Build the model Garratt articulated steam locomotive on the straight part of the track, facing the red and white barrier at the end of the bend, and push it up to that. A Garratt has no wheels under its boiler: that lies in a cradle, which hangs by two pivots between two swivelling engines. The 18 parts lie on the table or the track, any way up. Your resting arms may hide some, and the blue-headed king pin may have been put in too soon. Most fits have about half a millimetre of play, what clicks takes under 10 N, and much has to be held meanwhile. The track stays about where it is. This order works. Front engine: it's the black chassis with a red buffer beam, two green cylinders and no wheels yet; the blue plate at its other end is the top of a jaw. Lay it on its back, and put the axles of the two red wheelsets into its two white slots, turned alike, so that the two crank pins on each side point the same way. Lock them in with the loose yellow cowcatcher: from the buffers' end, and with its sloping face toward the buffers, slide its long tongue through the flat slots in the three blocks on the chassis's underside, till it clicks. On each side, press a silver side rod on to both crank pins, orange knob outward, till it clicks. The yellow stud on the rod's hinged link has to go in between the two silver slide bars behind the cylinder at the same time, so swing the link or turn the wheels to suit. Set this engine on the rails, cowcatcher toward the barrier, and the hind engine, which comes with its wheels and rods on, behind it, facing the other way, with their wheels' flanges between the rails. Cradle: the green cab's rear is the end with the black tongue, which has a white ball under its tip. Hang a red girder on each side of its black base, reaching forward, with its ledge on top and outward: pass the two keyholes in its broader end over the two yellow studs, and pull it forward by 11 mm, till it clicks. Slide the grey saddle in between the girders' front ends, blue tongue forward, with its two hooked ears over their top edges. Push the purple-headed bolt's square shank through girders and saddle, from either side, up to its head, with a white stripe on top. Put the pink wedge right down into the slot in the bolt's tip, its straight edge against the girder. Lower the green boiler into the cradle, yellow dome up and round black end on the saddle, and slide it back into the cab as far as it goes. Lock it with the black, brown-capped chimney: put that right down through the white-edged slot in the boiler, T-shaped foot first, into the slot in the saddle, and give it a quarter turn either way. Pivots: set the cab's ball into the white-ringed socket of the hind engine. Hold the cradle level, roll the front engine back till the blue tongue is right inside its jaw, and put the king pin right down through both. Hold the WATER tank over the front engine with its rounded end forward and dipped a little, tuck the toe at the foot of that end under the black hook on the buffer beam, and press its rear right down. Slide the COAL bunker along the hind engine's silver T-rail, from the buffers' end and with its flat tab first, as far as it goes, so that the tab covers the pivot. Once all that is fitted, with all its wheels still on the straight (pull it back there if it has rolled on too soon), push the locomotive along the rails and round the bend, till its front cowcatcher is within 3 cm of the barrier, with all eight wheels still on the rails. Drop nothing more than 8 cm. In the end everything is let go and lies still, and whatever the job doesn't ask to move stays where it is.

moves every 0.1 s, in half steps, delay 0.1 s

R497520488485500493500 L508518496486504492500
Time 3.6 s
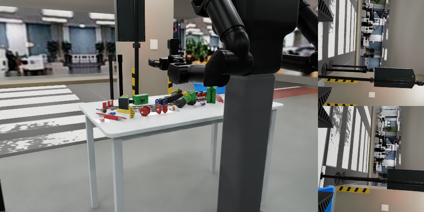C513 R600506633438499578578497562099e677504505 L497507578459486590591497541099e561506445

R494542475470498486500 L517534491471506485500
R492542468465496483500e556478519 L521534486465508483500e453470444
R494540469467496481500e562482537 L521532486467508484500e432474448
R491540467467496481500 L527532488467510484500
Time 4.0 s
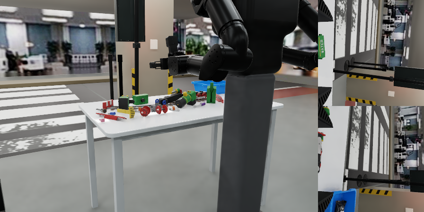C513 R599515628438522575577503563099e682502507 L499515576462509592592495538099e557502439

R492540468467498484500 L523534488468510482500
R491532473470496483500e503518554 L518530487467508484500e443498495
R494536475468496482500e493526566 L517530488466508485500e434508509
R496534479469498481500 L519526492469510488500
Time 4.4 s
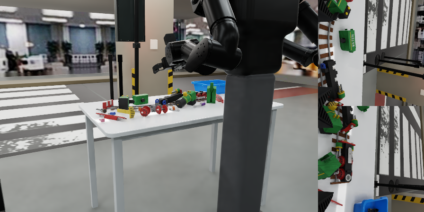C513 R598526620441549564577510564099e684504515 L505525573472538588593490534099e547501436

R493534479470498483500 L513526493470508486500
R493512492485498493500e468524546 L502510497483504492500
R495512496487500494500e469518542 L501508498485502493500e468522541
R503530487479500488500 L512524492477504487500e463528555
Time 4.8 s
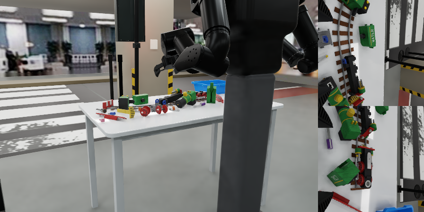C513 R597534615446568550577514563099e675511528 L510531571482558579594486531099e540507445

R498518493483500492500 L500516497481504492500
R503514502491502493500 L496512499485502493500
R504516498492500494500 L502514497485504493500e483518550
R501514496491500495500e516494528 L501512498488502496500e478512541
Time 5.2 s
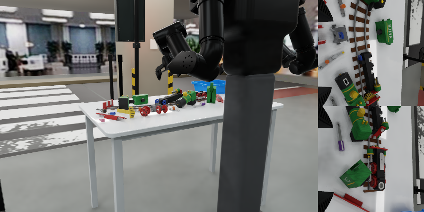C513 R596536613449574544577516561099e673513535 L512535570489569572594485530099e537512455

R501512496493500497500e517494527 L497512498488500496500
R500510500 L501512498489502494500
R498506499497500498500 L497510500491502495500
R498504499e529486521 L498512496491502495500e456492503
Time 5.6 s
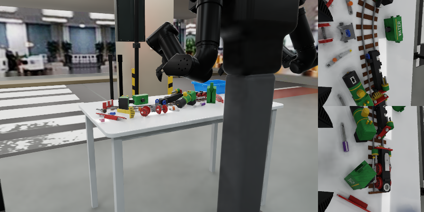C513 R596538612451577541578517561099e676511540 L512537569493575565594483530099e532513462

Re547478522 L501510498494502495500e461488494
R504506495 L498508499
R502504494
Re512494507 Le488496496
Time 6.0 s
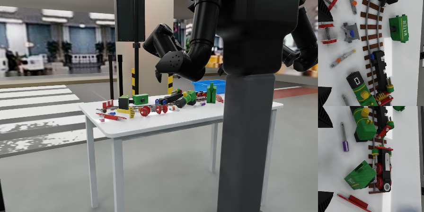C513 R596538612451577541578517560099e680510542 L513539568495577563594482529099e526512462

Re511494506 Le488496496
hold
hold
hold
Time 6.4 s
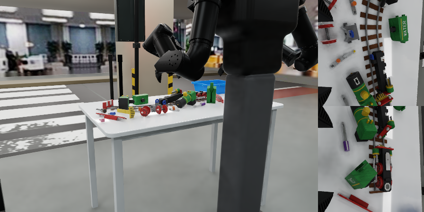C513 R596538612451577541578517560099e682509542 L513539568495577563594482529099e525511461

hold
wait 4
R545498521500502497500 L457496473498496503500
R590496541499504494500 L413494448495494506500
R619496559503510490500e593436508 L385496436494490508500e434442429
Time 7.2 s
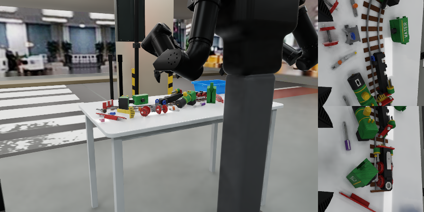C513 R601538614452578540578517561099e685506543 L508538565494578563594483530099e523509458

R617496555503510493500e598424502 L389496434494490508500e434430419
R618498551502508491500 L390498430493492509500
R620498552503508490500 L391496431494492508500
R620496555503510490500e559434493 L390494433495490506500e463428440
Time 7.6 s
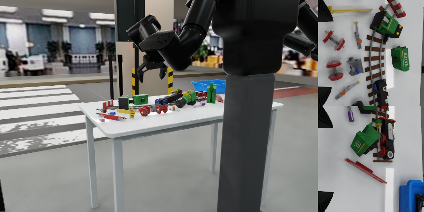C513 R624537625458579544582512557099e701494543 L486537552487579559593488535099e512497445

R618496551502510491500e559428493 L390496433495490506500e462418439
R602498543502508491500 L405500439492492507500
R585498535501506493500 L425500450493494505500
R552496524 L453496470
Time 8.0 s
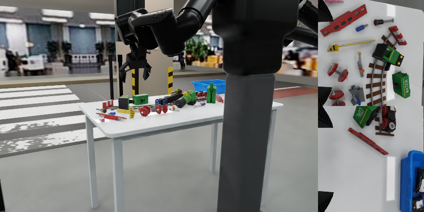C513 R645536634465581547585507553099e710483542 L467537540481581556591493540099e507485435

R533498516 L471496482e488468483
R513500506e508484499 L488498493e490474487
R507500503e507488501 L492502494
R504500501
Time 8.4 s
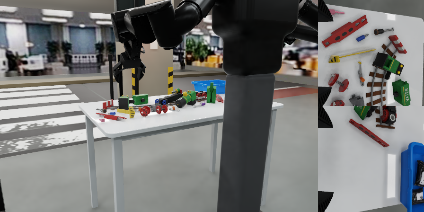C513 R650536637466581547585506552099e712480541 L461536537480581555591494541099e505481433

R503498502
R503498502
R503498502
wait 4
L516506525496510502480
L532512549493522505480
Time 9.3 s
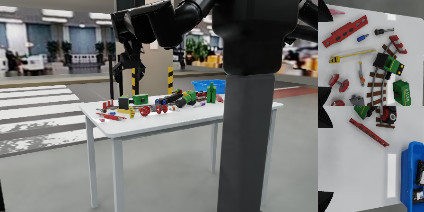C513 R651536637466581547585506552099e713479541 L462537538480582554591495540098e504480433

L539514557495526503483
L539516554493526502469
L538518558493528502477
L537516556495526503484
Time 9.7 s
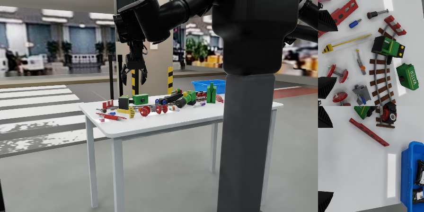C513 R651536637466581547585506552099e713479541 L469539549488584553597499523071e494476440

L537516553495524503482
L539516557492526504487
L536516554492526504491e450466565
L533514555495526503500
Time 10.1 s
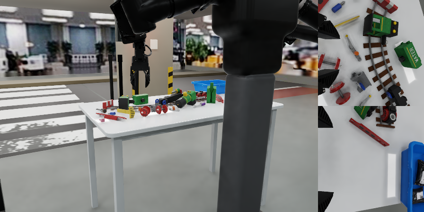C513 R651536637466581547585506552099e713479541 L476543560495586551600502505051e484470451

L536516557495526503500
L536512557495524503500
L539510560495526503500
L540512562495528503500
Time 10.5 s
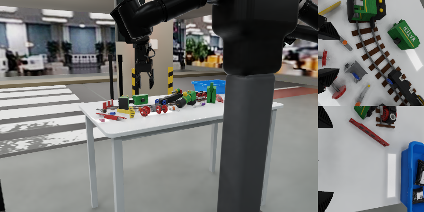C513 R651536637466581547585506552099e713479541 L483546571502588547599505486049e480474465

L537512556496524502500
L534512553497524500500
L537514556499526502500
L535512549499522502500
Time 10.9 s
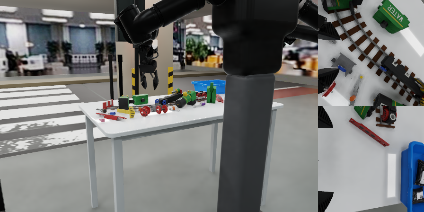C513 R651536637466581547585506552099e713479541 L490549582509590544595506468049e480477478

L535512549499524502500
L533514557500528500500
L531510545500522500500
L527512542499520502500
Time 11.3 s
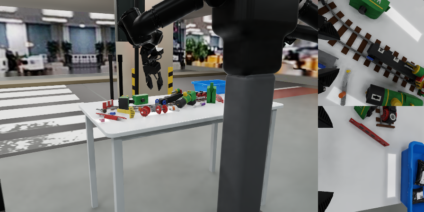C513 R651536637466581547585506552099e713479541 L498552593517590541587506450049e480478490

L534514553500526500500
L531512545502520501500
L525512543500520503500
L534514553500526500500
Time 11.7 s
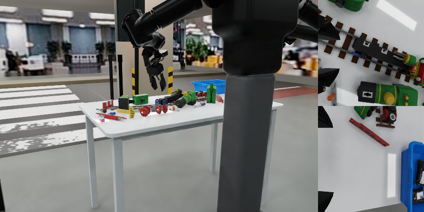C513 R651536637466581547585506552099e713479541 L503555601522590538579507439049e482478499

L529510547500520500500
L523512542499518502500
L525512546500522500500
L529510547500522500500
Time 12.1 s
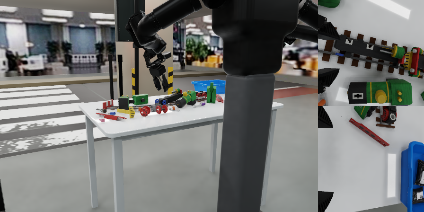C513 R651536637466581547585506552099e713479541 L510557610528590534568507427049e485478508

L508506525500510503500
L509504520502508501500
L512506523500510500500
L515504522500510500500
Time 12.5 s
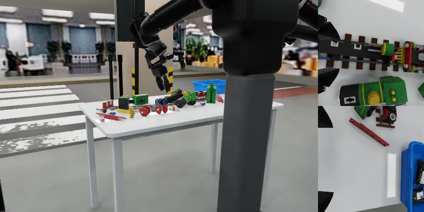C513 R651536637466581547585506552099e713479541 L513559616531590531560507421049e488478515

L509502520502508501500
L506504515499506502500
L509502515499506502500
L509500515502506501500
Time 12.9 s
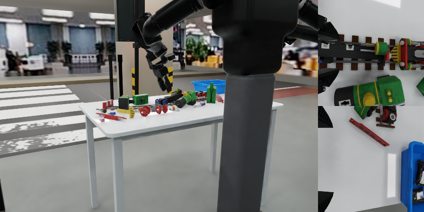C513 R651536637466581547585506552099e713479541 L515560619532590529556507417049e491478520

L507502513500506500500
L507502513500506500500
L504500511
hold
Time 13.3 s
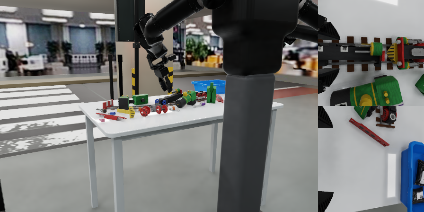C513 R651536637466581547585506552099e713479541 L517561622534590528553507415049e493478523

hold
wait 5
L507522508
L514540514
L514538508
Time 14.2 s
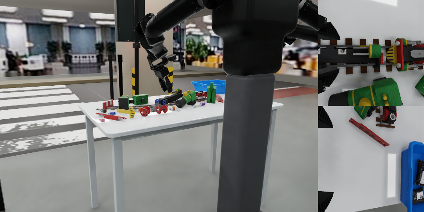C513 R651536637466581547585506552099e713479541 L517563624533590529552508415049e495478524

L507534503
L505530507
L507524503
L506520502
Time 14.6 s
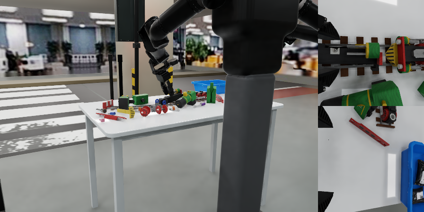C513 R651536637466581547585506552099e713479541 L520569626534590528552508415049e499481528

L503520502
L507520501
L503514500
L503512500
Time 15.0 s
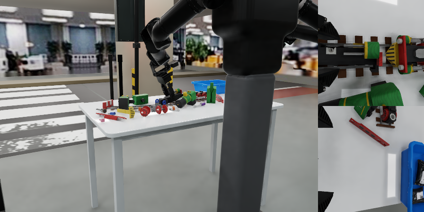C513 R651536637466581547585506552099e713479541 L521572627533590528552507415049e502482529

L504514501
L507518501
L504514501
L501510498
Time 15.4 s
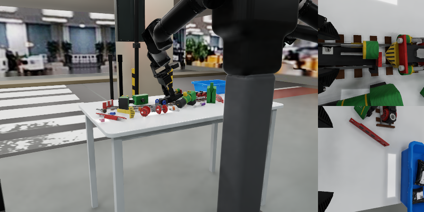C513 R651536637466581547585506552099e713479541 L522574627534590528552507415049e503482530

L500504497
L500504497
L501504498
L500504497
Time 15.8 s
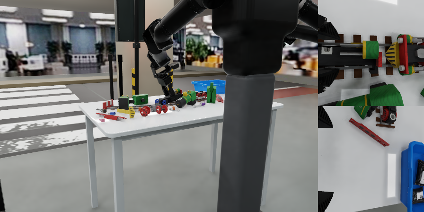C513 R651536637466581547585506552099e713479541 L521574627533590528552507415049e504482531

hold
hold
L500500500500500500460
L500500500500500500460
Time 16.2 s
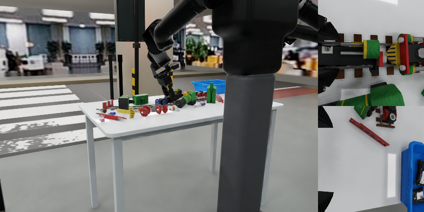C513 R651536637466581547585506552099e713479541 L522574627533590528552507415045e504483531

L500500500500500500460
L500500500500500500472
L500500500500500500472
L500500500500500500472
